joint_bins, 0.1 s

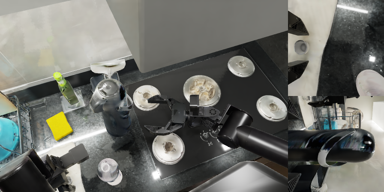R joints -9 -42 39 -90 -33 -18 31, 438 -53 144, 47 88 -12, 88 -47 0, 103. L joints -58 65 -86 -125 16 68 -41, 329 285 32, 0 -1 -100, -98 -21 0, 55. Camera 143 56 861, 44 -17 -88, -37 -93 0

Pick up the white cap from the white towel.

128 128 128 128 128 128 128 255 128 127 128 128 127 130 128 37
